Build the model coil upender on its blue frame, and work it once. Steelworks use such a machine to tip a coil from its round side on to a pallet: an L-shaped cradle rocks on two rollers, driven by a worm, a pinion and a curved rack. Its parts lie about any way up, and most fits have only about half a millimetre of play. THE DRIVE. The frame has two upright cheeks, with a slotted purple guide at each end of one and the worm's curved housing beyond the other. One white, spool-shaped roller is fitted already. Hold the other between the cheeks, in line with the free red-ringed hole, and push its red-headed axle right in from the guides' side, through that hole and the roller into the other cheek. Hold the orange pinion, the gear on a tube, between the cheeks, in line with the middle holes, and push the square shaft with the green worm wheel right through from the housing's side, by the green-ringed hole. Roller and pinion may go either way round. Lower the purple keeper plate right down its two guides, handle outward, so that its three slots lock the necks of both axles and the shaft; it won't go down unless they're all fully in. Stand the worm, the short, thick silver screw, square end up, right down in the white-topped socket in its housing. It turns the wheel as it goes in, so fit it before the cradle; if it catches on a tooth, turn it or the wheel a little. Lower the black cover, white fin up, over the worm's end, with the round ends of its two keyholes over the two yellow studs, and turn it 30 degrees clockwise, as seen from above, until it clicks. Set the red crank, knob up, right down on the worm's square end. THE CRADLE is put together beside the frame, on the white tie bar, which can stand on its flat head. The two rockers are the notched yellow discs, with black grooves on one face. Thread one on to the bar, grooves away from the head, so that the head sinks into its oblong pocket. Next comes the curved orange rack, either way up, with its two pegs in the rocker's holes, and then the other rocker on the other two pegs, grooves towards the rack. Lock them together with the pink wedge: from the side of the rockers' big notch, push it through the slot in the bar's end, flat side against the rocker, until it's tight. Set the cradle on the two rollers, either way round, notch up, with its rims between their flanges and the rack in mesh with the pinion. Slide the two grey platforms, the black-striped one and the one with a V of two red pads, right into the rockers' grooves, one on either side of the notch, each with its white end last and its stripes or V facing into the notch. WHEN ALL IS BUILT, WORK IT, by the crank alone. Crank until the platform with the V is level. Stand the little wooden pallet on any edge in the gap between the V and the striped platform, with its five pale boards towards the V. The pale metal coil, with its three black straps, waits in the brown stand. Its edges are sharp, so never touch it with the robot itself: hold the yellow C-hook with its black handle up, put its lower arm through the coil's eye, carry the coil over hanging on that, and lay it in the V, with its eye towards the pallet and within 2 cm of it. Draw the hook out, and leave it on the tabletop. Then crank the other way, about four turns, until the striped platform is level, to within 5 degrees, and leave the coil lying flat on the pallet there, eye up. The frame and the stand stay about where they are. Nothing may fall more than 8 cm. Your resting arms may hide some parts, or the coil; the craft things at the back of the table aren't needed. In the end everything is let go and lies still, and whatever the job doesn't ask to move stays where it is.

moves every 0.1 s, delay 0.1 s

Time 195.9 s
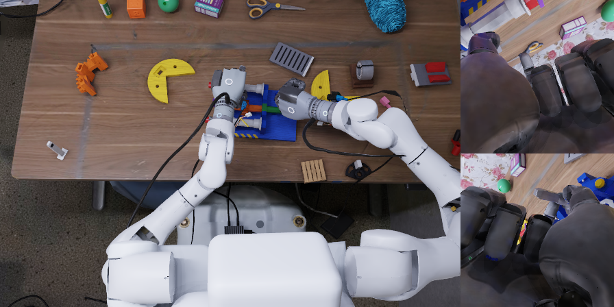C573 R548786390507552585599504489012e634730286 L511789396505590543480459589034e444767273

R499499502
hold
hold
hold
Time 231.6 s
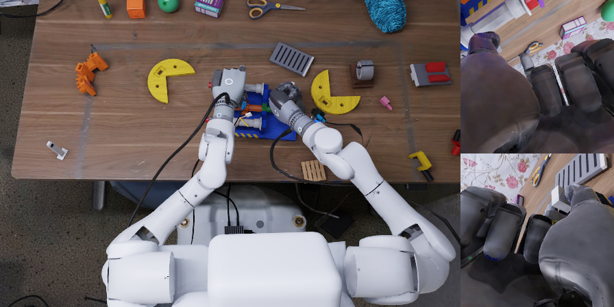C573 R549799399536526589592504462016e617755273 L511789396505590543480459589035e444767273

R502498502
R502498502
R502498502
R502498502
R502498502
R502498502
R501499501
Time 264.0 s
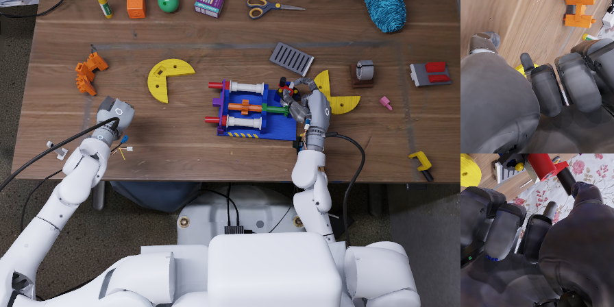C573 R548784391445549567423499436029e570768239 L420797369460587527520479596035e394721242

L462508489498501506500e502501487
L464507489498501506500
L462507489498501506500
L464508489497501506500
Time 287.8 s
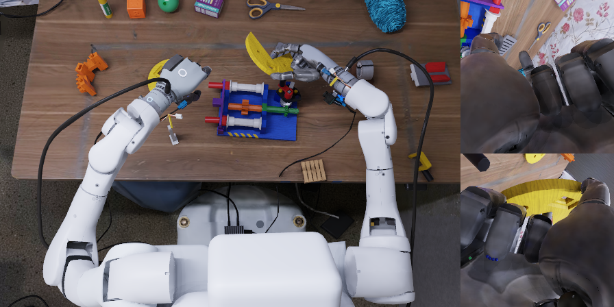C573 R532760394410541484503470405053e596765279 L484755380507591540535460585028e413752265

R476499502500492508490 L504491512505508499500
R468502501499488512490 L513487511507514497500
R464509502499487513490 L513489513507515497500
R469513503499489511490 L509492513506512497500
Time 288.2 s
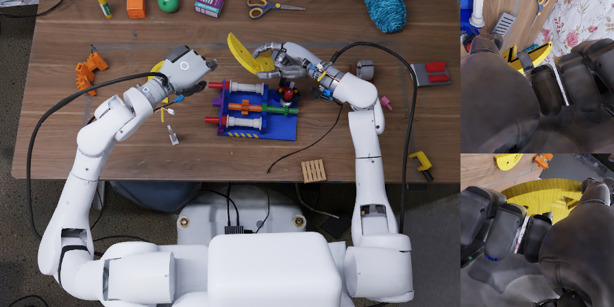C573 R521760395408528471521472406053e591764287 L488750384518587546548451573028e411749271

R475513502499491509490 L508494510504510498500
R484507501499495505490 L504497506502505499500
R493501501 L507498507503507498500
R497498500 L511499508505511498500
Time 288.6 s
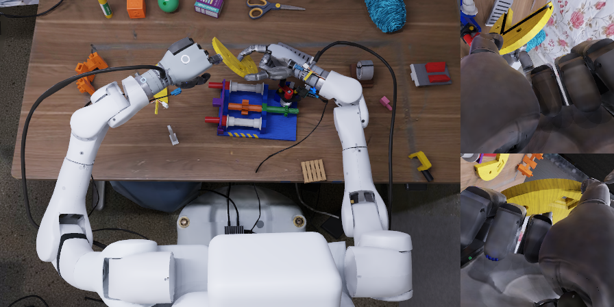C573 R514765395409519462532472409053e586763293 L491748387527583548555446563028e410746278

R497498499 L509498510505510498500
R497498499 L505498507502505499500
R497498499 L505500506502504499500
R497498499 L506501505503506498500
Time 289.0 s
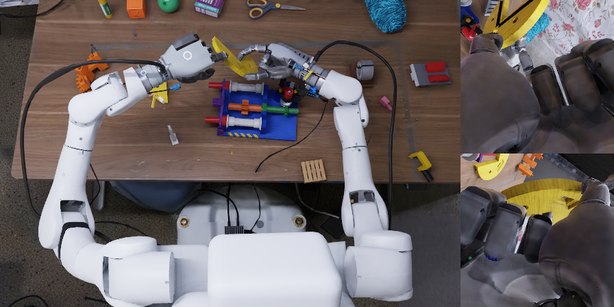C573 R514764395409519462532472409053e586763294 L494747390534580550561441554028e411745285

R497498499 L506502505502506498500
R497499499 L506501506502506499500
R498499499 L507501505503506499500
L506500505502504499500
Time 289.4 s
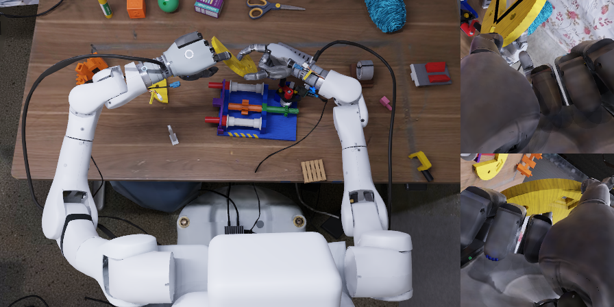C573 R513764395409518462533473410053e585763294 L496748391540577549564438545028e413744290

L503500503
L501500502
hold
hold
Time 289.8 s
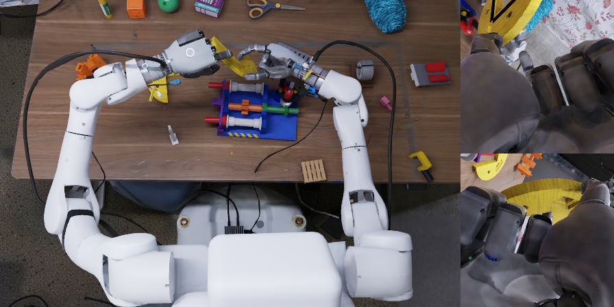C573 R513764395409518462533473410053e585763294 L497748392542576549564437543028e414743292

hold
L506508505
L510516510500501499500
L508512506
L507510506
L507510507
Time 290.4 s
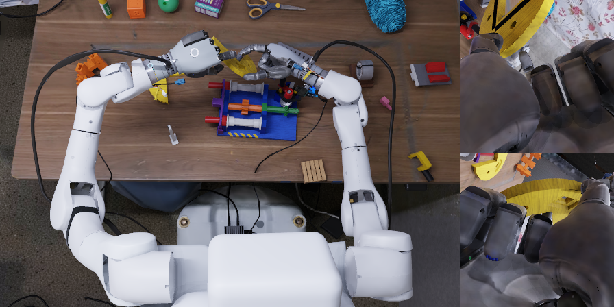C573 R513764395409518462533473410053e585763294 L500753395543576549564436543028e417744294

L506510506
L505507505
L505506506
L505506505
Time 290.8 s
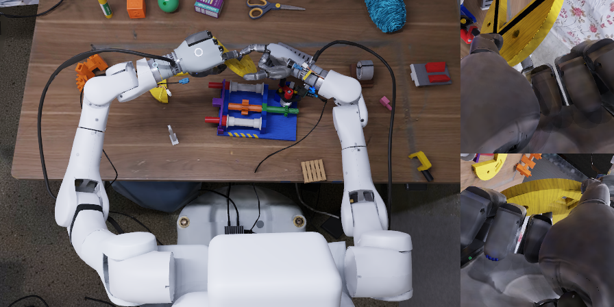C573 R513764395409518462533473410053e585763294 L501756397543576549564436542028e419745296

L504505504
L503505504
L503505504
L504505504
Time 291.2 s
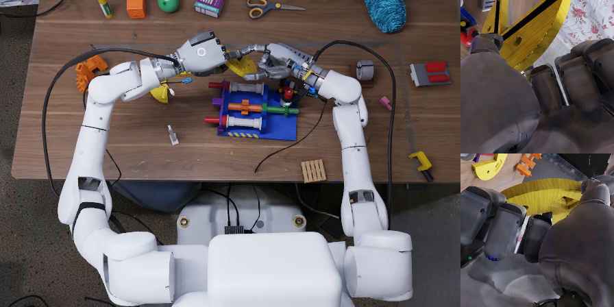C573 R513764395409518462533473410053e585763294 L503759399543576549564436542028e420745297

L503504503
L501502502500499499488
L500501501500499500488
hold
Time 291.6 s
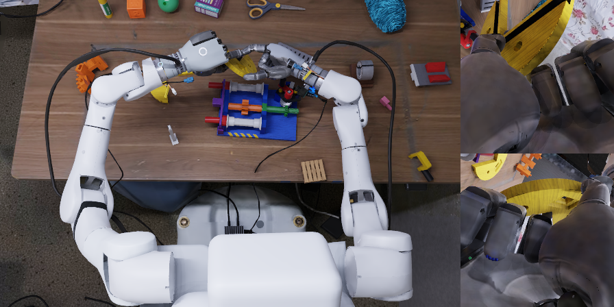C573 R513764395409518462533473410053e585763294 L504760400543576549564436543024e421746298

hold
hold
hold
L500501500500500500482
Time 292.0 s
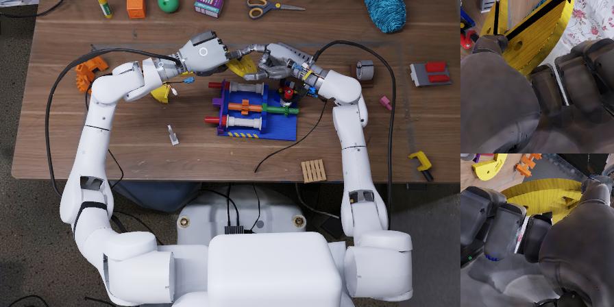C573 R513764395409518462533473410053e585763294 L504760400543576549564436543018e421746297

L500501500500500500482
L500500501500500500491
L500500501500500500491
L500500500500500500491
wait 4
R500500499500500500514
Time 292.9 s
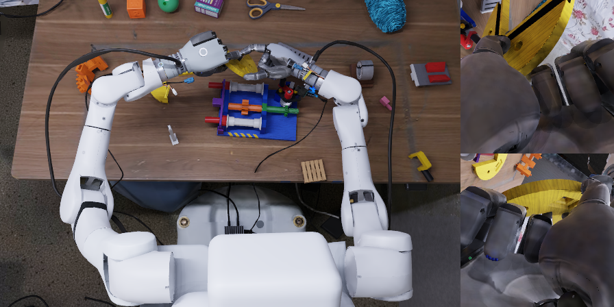C573 R513764395409518462533473410053e585763294 L504760400542576549564436543012e421746297

R500500499500500500505
hold
hold
hold
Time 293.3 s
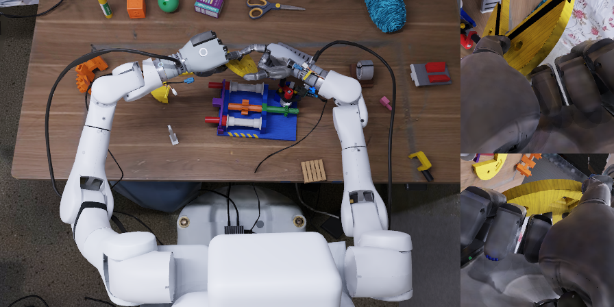C573 R513764395409518462533473409054e585763294 L504760400543576549564436543012e421746297

hold
R500500500500500500514
R500500500500500500514
R500500500500500500507
hold
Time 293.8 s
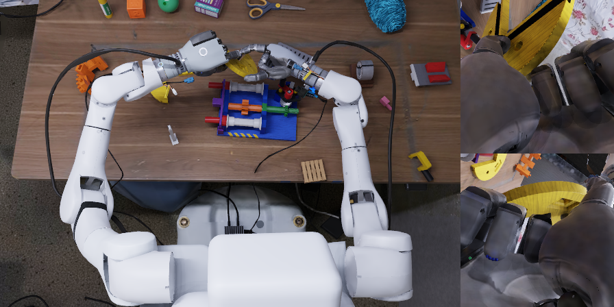C573 R513764395409518462533473410065e585763294 L504760400542576549564436543012e421746297

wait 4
R507500504
R514498507
R521496510
R523496510
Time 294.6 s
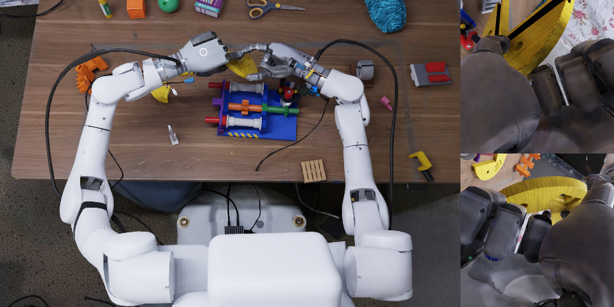C573 R514764395410518461534473410066e586762295 L504760400542576549564436543012e421746297

R520497509
R513499506
R511499506
R511499505e511495504
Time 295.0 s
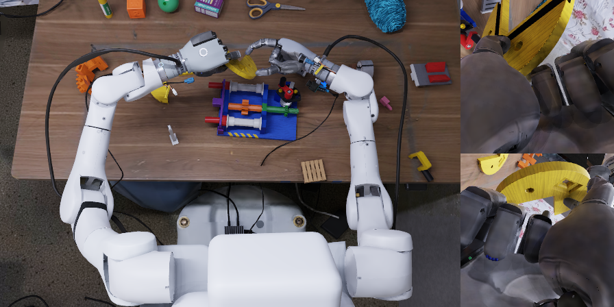C573 R521762398410518461534473410066e588760297 L504760400542576549564436543012e421746297

R512498506e512494504
R509502504
R508501504
R508500504
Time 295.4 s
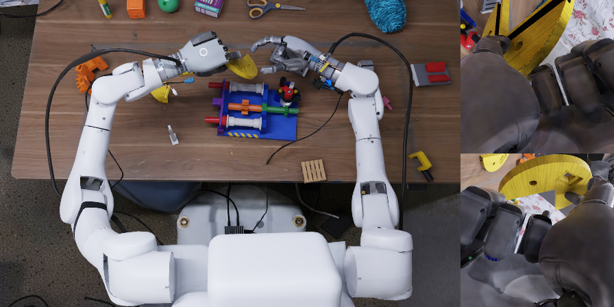C573 R524761400409518461533473410066e591759299 L504760400542576549564436543012e421746297

R509499504
R507499503
R505500503
R503500502
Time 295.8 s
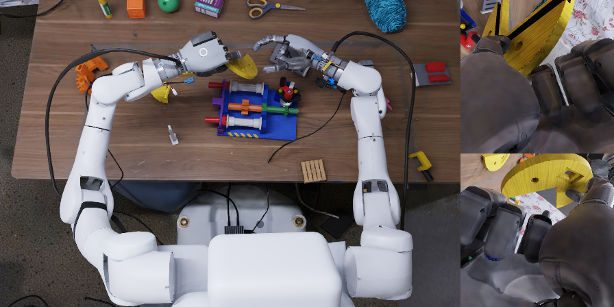C573 R526761400410518461533473410066e592758299 L504760400542576549564436543012e421746297

R503500502
R503500502
R503500502
R503501501
R503501501
R503501501
R503501501
R502501501
R502500501
R502500501
R502500501
R513494500494501505500
R523487498488501510500
R525488498486502511500 L499499500494496495491
R521490497485502511500 L498499500489493491491
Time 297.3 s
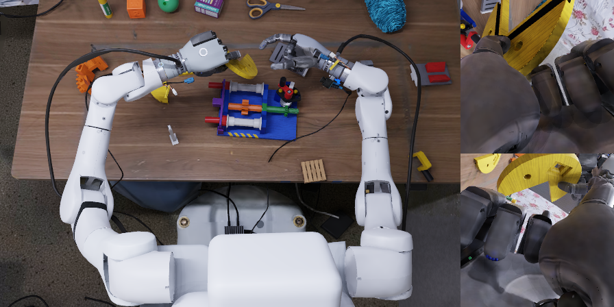C573 R530758400409508460535468412066e593758299 L504760400542576549564436543012e421746297

R517493496485501511500e512501489 L497504499487491490491
R515496496486501511500e512501489 L497505498486491490491
R509502496485501510500 L497504497486492490491
R506503496485501511500 L497504498487492490491
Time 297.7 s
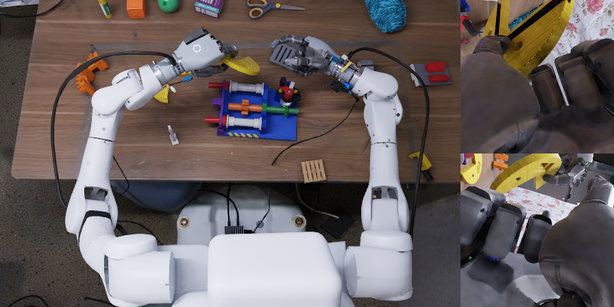C573 R538754399409482463541454421066e597759295 L503759400550577540546437563012e423751291

R506502497485502511500 L497504498487491490491
R504503497485502512500 L498504497487491490491
R502505495485501512505 L498503497487491491491
R501507496485501512505e498506487 L498503497486492490491
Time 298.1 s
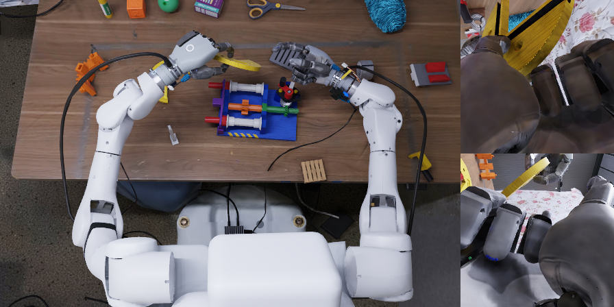C573 R539754398412462470547446430066e596761291 L502759400556576534530443577012e425756285

R500507496485502511500 L498502497487492490491
R498510495485501510500 L498503498487491490491
R498508495485501512500 L498501497487491490491
R499507496485501512500 L498501496487492490491
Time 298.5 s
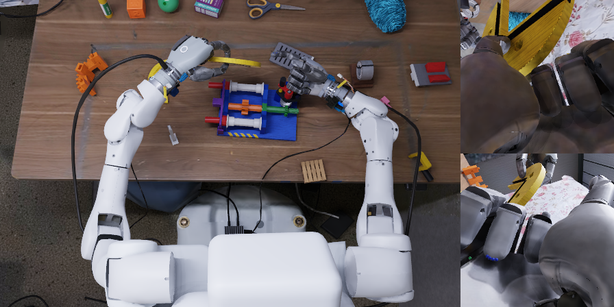C573 R539756396421441483557440444070e594764285 L501760399564572527510458590012e430761278

R498508496485501512500 L499501497492495494491
R498508496485502511500 L501502498498499498491
R496510496485501511500
R496510495486501512500
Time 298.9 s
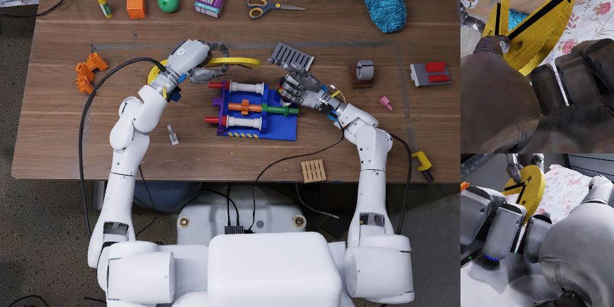C573 R538759395432427499566439456070e588767280 L500760398568569524502465594012e433763274

R494512496485502512500
R492513496485502512500
R489515495485501512500
R487517495485501512500
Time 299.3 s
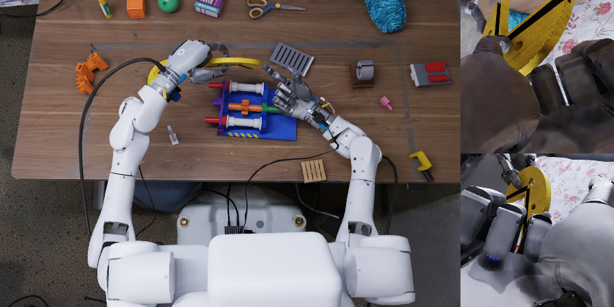C573 R535763393445418517575443468070e580769275 L500760398568569524502465594012e433763274

R482521495485501511500
R481521495487501510500 L502499499
R488515497491501508500
R491513497493500506500e497501493
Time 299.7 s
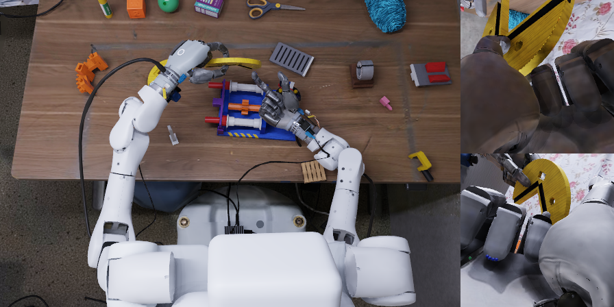C573 R528770391457416533583449477070e571770270 L500760398568569524502465594012e433763274

R491511498494500505500e501501493
R488514497495500502500
R490511497496500502500
R492508499496500503500
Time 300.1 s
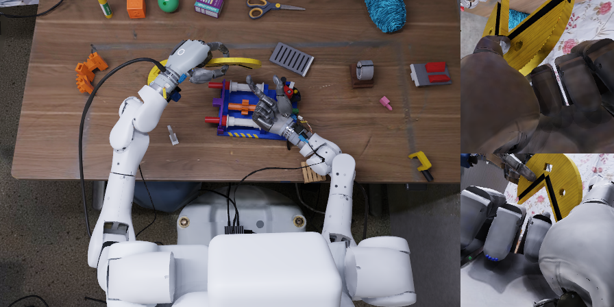C573 R526773391462416539585452480070e569770268 L501760398568569524502465594012e433763274

R493507499496500503500
R493509498496500502500e503501496
R492511497496499502500e505501495
R491511497497499500500
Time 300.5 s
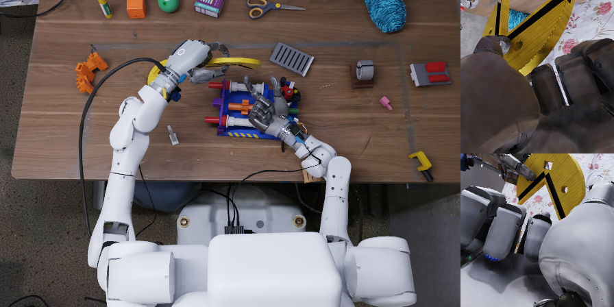C573 R524774391467416543588456481070e568770267 L501760398568569524502465594012e433763274

R491510497497498499500
R491510496497498499500
R490510496498498499500
R491510496
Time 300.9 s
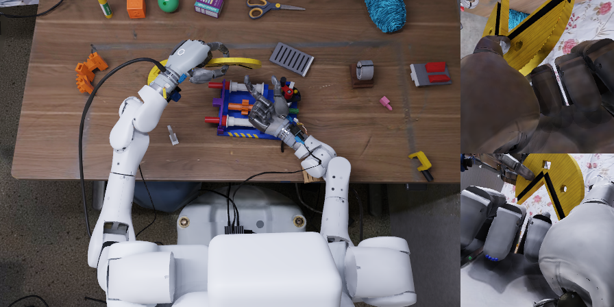C573 R524774391468416544588456481070e569771267 L501760398568569524502465594012e433763274

R491510496498498499500
R491510496498498498500
R491510496498498498500
R491510496498498498500
R491510496497498498500
R491510496497498498500
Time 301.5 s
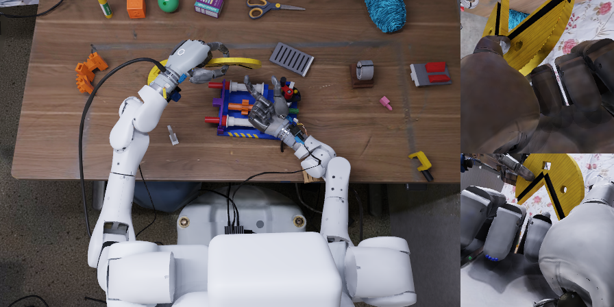C573 R524774391468416544588457480070e569771267 L501760398568569524502465594012e433763274

R492510496
R492510496
R492510496
R489502500
R485494505497498499500
